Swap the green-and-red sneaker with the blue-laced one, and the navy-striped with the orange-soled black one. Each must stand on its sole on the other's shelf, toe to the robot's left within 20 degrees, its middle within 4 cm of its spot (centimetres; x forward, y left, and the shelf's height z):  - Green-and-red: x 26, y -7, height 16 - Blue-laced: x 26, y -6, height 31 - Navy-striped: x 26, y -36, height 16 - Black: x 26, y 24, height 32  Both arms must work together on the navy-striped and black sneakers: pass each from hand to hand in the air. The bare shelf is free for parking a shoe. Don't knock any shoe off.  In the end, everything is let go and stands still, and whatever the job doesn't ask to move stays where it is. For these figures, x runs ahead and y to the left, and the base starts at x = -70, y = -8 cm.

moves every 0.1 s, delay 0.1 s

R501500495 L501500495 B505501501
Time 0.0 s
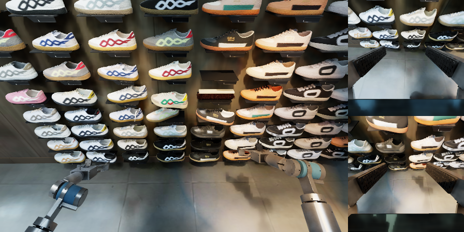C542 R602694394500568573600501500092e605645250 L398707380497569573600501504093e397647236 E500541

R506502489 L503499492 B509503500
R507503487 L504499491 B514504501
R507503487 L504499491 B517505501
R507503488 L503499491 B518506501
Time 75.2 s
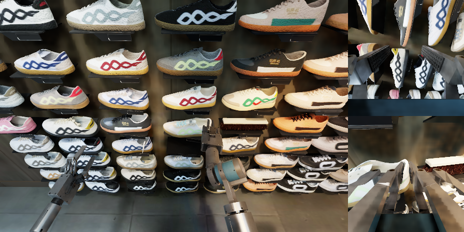C542 R544648412515525596599501484012e554636251 L401661373511502599516599497077e345621234 E500541

R500507518
R500506511e520506518
R501506505e525509515
R503503502
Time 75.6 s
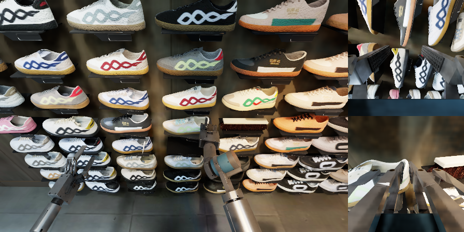C542 R544651418514525596599502485012e559637259 L401661373511502599516599497077e345621234 E500541

R501502501
Re505501504
Re505501503
hold
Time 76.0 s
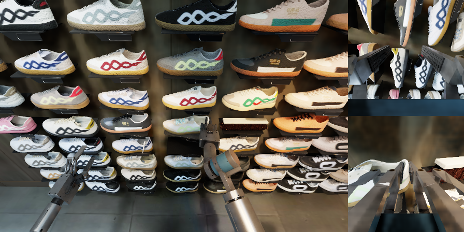C542 R544651419514524596599501485012e562638261 L401661373511502599515599497077e345621234 E500541

hold
hold
R500500500500500500526
R500500500500500500526
R500500500500500500521
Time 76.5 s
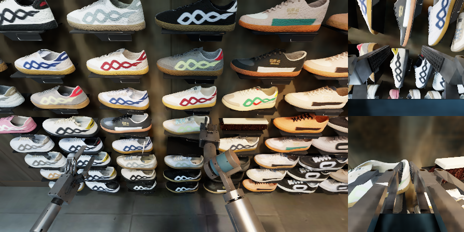C542 R544651419514524596599502485024e562638261 L401661373511502599515599497077e345621234 E500541

R500500500500500500505
hold
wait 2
R499497496
R498496491
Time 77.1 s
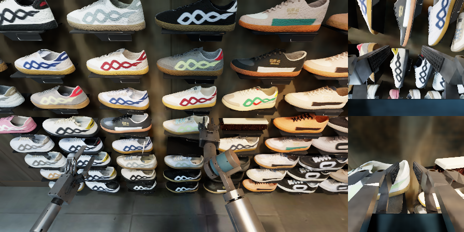C542 R544651419514524596599502485036e562638261 L401661373511502599515599497077e345621234 E500541

R495493480
R493490470e513509484
R492492458e518511477
R493494450
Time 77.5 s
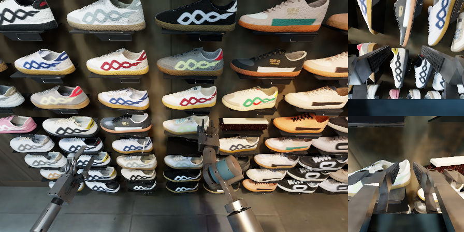C542 R541648411514524596599502485036e564640255 L401661373511502599515599497077e345621234 E500541

R505490456499501500500
R518485466e520507479
R537477481500502500500e530509494
R552469494501503499500
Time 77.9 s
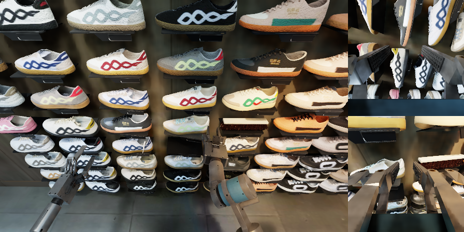C542 R544642393515525596599502484036e570643243 L401661373511502599515599497077e345621234 E500541

R557466498501504499506
R557465499500504499506
R557465499500503500507
R558464500501503500500
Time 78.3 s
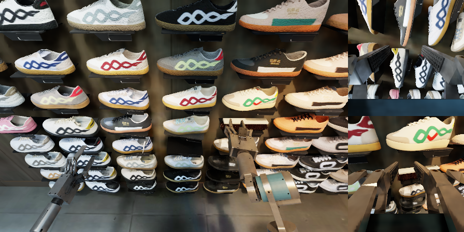C542 R571627391520524595598499479041e582646246 L401661373511502599515599497077e345621234 E500541

R559464500501504500505
R558463500501504500500
R550468503
R542473505501502499500
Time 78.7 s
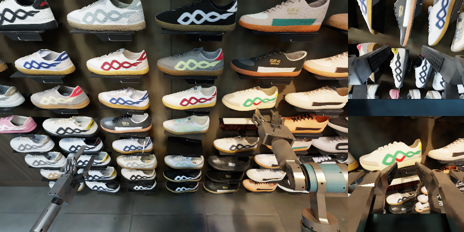C542 R595612391525523594597499474045e592645254 L401661373511502599515599497077e345621234 E500541

R525483506
R511492507
R504497504e496499505
Re494500501
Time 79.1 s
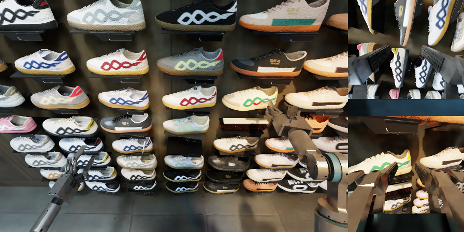C542 R605605393527522594596499473045e598644260 L401661373511502599515599497077e345621234 E500541

hold
hold
hold
R502498506
R503495511500501500500
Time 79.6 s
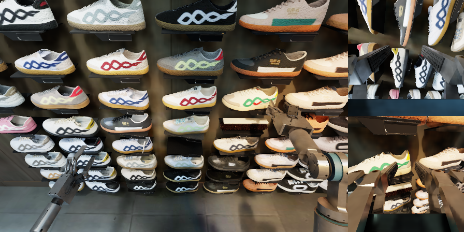C542 R605605394527522594596498473045e597644262 L401661373511502599515599497077e345621234 E500541

R506490521
R508488529499501500500
R508492531
R508496531
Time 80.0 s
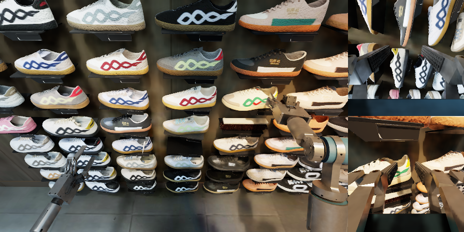C542 R608602404528523593596498471045e596641271 L401661373511502599515599497077e345621234 E500541

R509502527
R508506524
R507507519
R506507515
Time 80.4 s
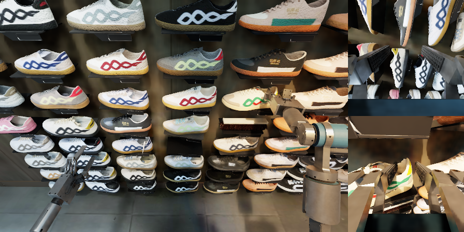C542 R611604415528523593596498471045e597638277 L401661373511502599515599497077e345621234 E500541

R505506510
R503504506
R501502503500500500460
R500500501500500500460
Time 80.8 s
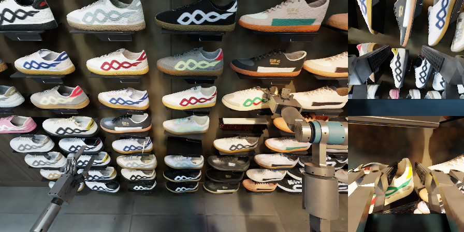C542 R613605419528522593596498471045e598638278 L401661373511502599515599497077e345621234 E500541

R499500500500500500468
R500500500500500500479
R500500500500500500480
R500500500500500500480
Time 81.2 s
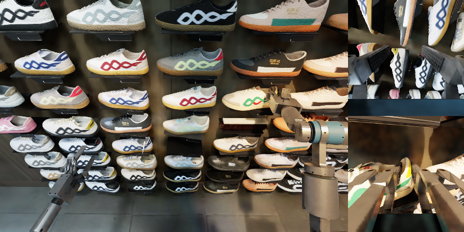C542 R613606419528522593596498471021e598638278 L401661373511502599515599497077e345621234 E500541

R500495499
R500490499500500501490
R500488499
R500487498501500502490
R500492499
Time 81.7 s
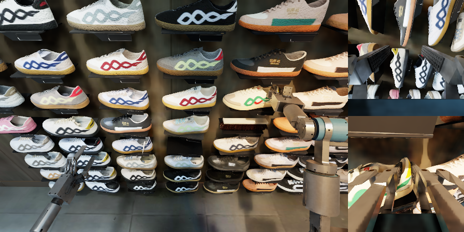C542 R614603419528524593596498471020e598637280 L401661373511502599515599497077e345621234 E500541

R500497500
hold
hold
hold
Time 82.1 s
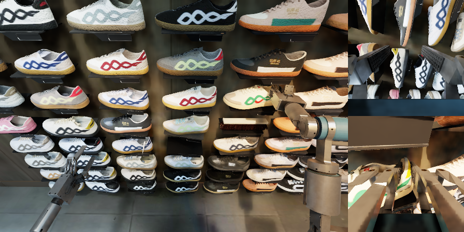C542 R614602419528524593596499471019e598636281 L401661373511502599515599497077e345621234 E500541

R500499496
R500499491500500501490
R500500479500501503490
R500500468500501503490
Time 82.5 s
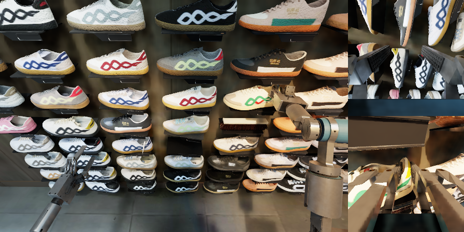C542 R613602417528524593596500471019e598637280 L401661373511502599515599497077e345621234 E500541

R500500458
R500501451500502501490
R496506453
R493511457499502500490
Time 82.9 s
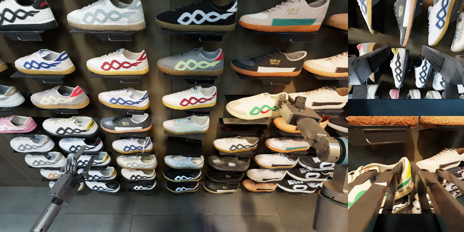C542 R613601397529524593595503469019e597642268 L401661373511502599515599497077e345621234 E500541

R481525472
R470537484e483507450
R462546492e480504450
R459550497
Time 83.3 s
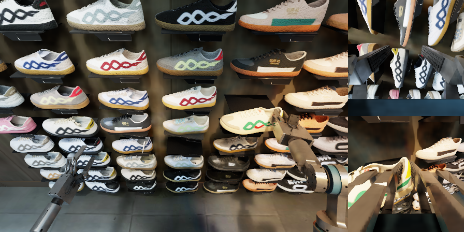C542 R604613386531525592595503468019e591645251 L401661373511502599515599497077e345621234 E500541

R458551499500500500490
R458550499
R458550498e474492471
R458550498e476492478
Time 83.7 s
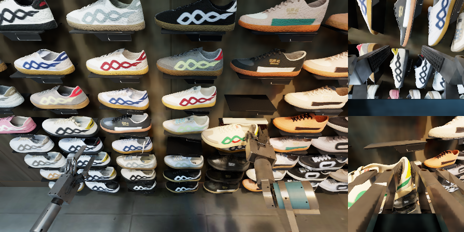C542 R586636386531525592594504467019e581645236 L401661373511502599515599497077e345621234 E500541

R457549498501499499490
R458548499
R458549499
R458548499e497499516
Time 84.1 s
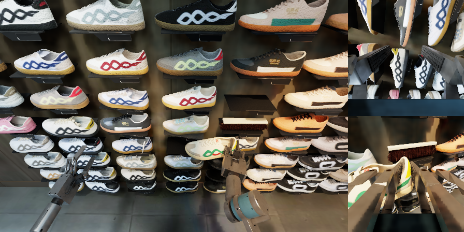C542 R569658385531524592594504467019e572643231 L401661373511502599515599497077e345621234 E500541

R458547500e501501525
R459546501
R470537509
R475526517
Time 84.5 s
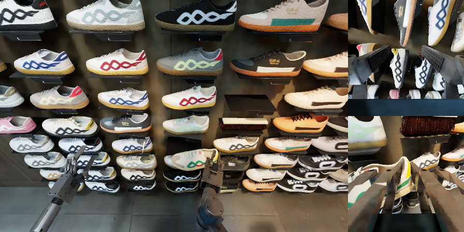C542 R551679385531524592594504467019e569643240 L401661373511502599515599497077e345621234 E500541

R486512530e496493545
R495503540e500491549
R499499544
R500500543
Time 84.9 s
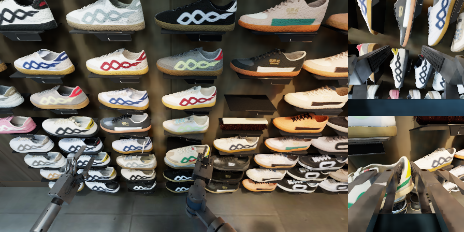C542 R546685398531524592595503468019e566641257 L401661373511502599515599496077e345621234 E500541

R499501537
R499503529e493481537
R500506519e495484529
R501506512
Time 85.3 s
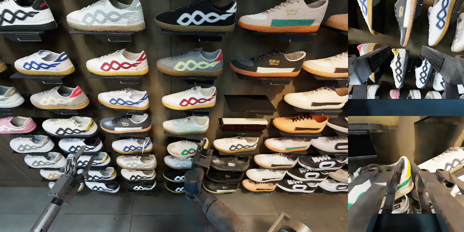C542 R546688412531524592594504467019e563635273 L401661373511502599515599497077e345621234 E500541

R499505507
R499503503
hold
hold
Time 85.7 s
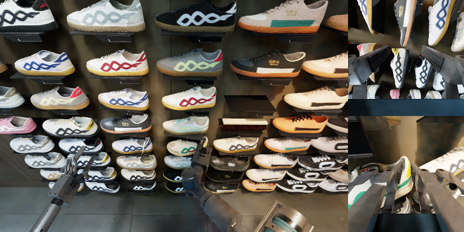C542 R547689415531523592594504467019e561632278 L401662373511502599515599496077e345621234 E500541

hold
hold
R500500500500500500519
R500500500500500500519
R500499500500500500516
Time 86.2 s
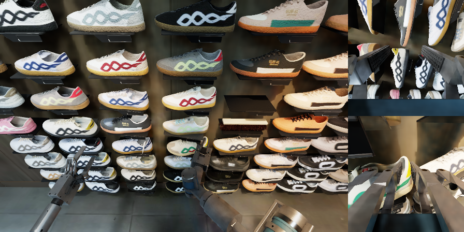C542 R546689415531523592594504467027e561632278 L401662373511502599515599497077e345621234 E500541

hold
hold
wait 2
R498497496
R495495492
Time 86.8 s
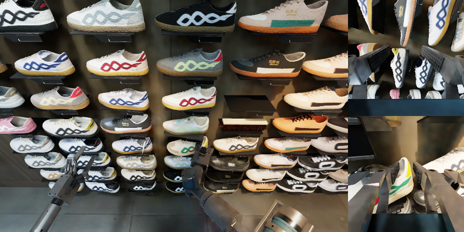C542 R546689415531523592595504468035e561632277 L401662373511502599515599497077e345621234 E500541

R492493480
R489489471
R487492459
R485494450
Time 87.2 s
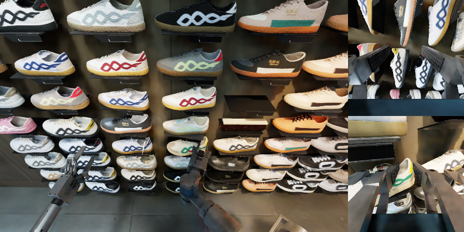C542 R541685405530523593595505468035e563637268 L401662373511502599515599497077e345621234 E500541

R488499448e511513467
R492501448e515511471
R497502462
R499502476
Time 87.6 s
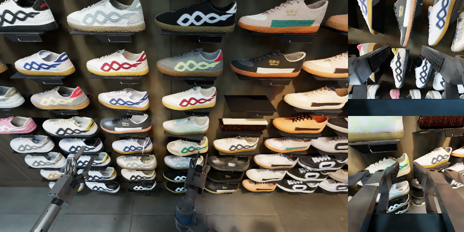C542 R536684384530523592595505468035e567642254 L401662373511502599515599497077e345621234 E500541

R501500489
R500500497
hold
hold
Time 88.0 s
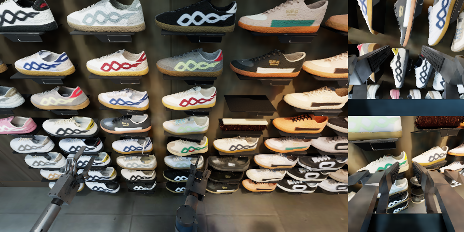C542 R536684380530523592595505468035e568643250 L401662373511502599515599497077e345621234 E500541

hold
hold
hold
hold
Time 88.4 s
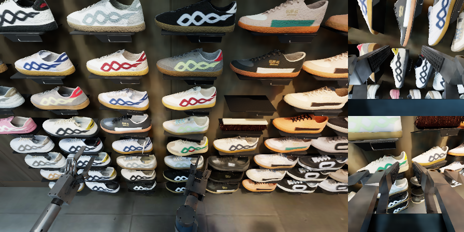C542 R536684380530523592595505468035e568643250 L401662373511502599515599497077e345621234 E500541

hold
hold
hold
hold
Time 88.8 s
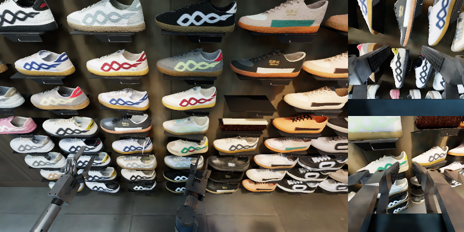C542 R536684380530523592595505468035e568643250 L401662373511502599515599497077e345621234 E500541

hold
hold
hold
hold
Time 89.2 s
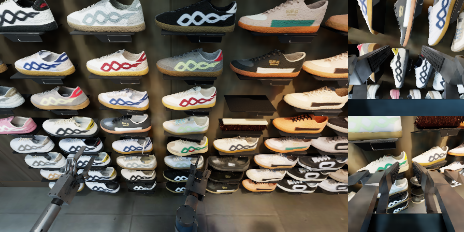C542 R536684380530523592595505468035e568643250 L401662373511502599515599497077e345621234 E500541

done
